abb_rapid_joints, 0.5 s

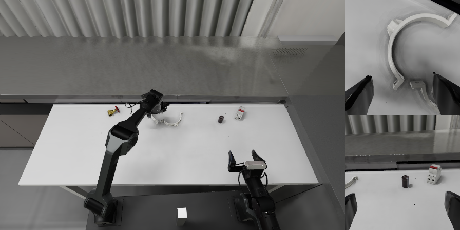R joints 2 2 3 0 9 3, 185 -291 192, 99 5 -16, 4 -100 -5, 96. L joints -28 137 -119 10 65 -53, 486 103 81, 25 7 -96, 38 -92 3, 65. Camera -129 26 956, 57 -2 -82, -3 -100 1
T_ROB_R: MoveAbsJ [1.8,1.5,2.6,0.0,8.9,3.4], vmax, fine, tool0;
T_ROB_R: g_MoveTo 96.2;
T_ROB_L: MoveAbsJ [-28.2,136.9,-118.9,10.4,64.6,-52.7], vmax, fine, tool0;
T_ROB_L: g_MoveTo 65.5;

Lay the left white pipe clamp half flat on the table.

T_ROB_L: MoveAbsJ [-26.0,139.4,-122.4,9.1,64.3,-49.4], vmax, fine, tool0;
T_ROB_L: g_MoveTo 70.2;
